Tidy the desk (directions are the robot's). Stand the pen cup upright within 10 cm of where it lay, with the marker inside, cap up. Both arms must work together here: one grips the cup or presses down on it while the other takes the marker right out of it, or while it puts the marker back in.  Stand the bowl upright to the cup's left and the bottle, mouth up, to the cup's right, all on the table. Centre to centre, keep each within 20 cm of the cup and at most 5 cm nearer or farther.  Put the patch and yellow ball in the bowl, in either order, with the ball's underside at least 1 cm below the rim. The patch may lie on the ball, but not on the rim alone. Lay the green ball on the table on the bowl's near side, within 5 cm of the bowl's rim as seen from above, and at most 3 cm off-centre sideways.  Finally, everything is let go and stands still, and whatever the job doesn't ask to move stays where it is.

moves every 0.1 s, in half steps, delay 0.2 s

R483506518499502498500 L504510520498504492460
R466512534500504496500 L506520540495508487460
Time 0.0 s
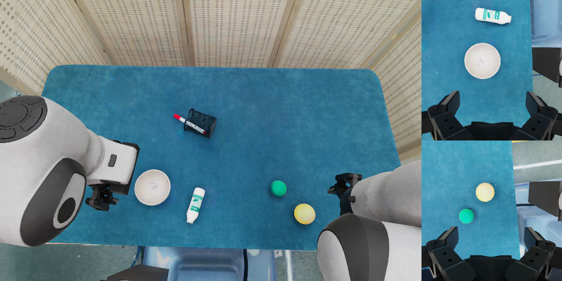C569 R568645260499600500484500401085e550560143 L445647278501600498486498401085e426559164

R445520555499504494500 L509534563492510481460
R430526568497506495500 L513544579489512476469
R423530576495506496500 L517550591488512477479
R423532580495506496500 L520552596486512478488
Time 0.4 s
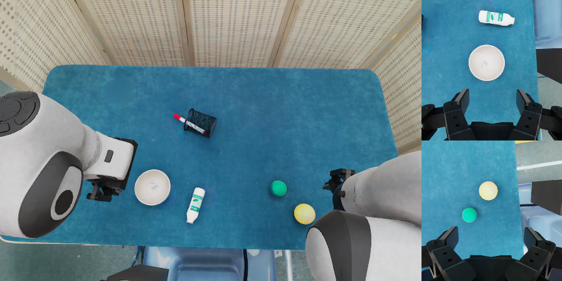C569 R563646264503600501483502401085e550559147 L445649284507600498483499402052e426557170

R424534582495506496500 L520552600487512480500
R424534582495506498500 L521552602487512480500
R441528564496506500500 L517542582490510485500
R441528564496506500500 L514544581491510484500
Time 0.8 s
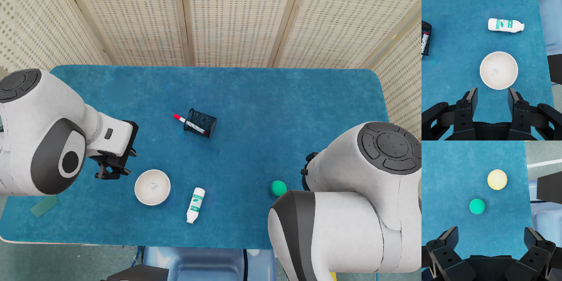C569 R552650274506600500481501402085e550555158 L447655295517598493477497403040e427553186

R439528567497506499500 L516544584490510482500
R430530572496506497500 L517548591491512480500
R441526559496506497500 L512540577492510486500
R441528564496504497500 L512546580492510486500
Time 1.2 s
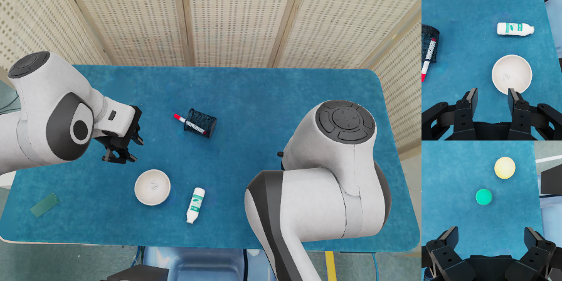C569 R544653283507600499479501402085e550553169 L448660305524596490473496404040e429552201

R443530567497504495500 L515548583491510484500
R438532575499504494500 L516550589490510482500
R447528563499504494500 L512542573491510484500
R444532564497504495500 L512546573489510483500
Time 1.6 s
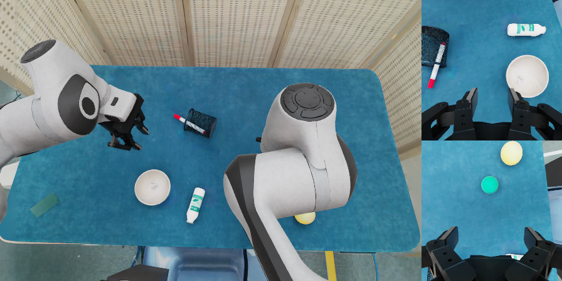C569 R536656290508600498478500403085e550552180 L450666315530595487470497405040e431554215

R444532569497506495500 L514548576489512483500
R436534575497506495500 L514550584488512482500
R447530563497504495500 L509542570489510483500
R444532564497504495500 L508548573489510483500
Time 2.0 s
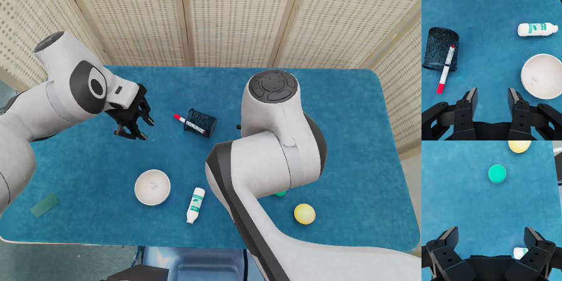C569 R528659298510599497476500403085e549553192 L451672324536592484466497406040e433558228

R443534567497504495500 L508550578490512481500
R437536573496506493500 L512554585490512478500
R447530558496504493500 L511546571490510482500
R446532559494504494500 L512552573490510481500
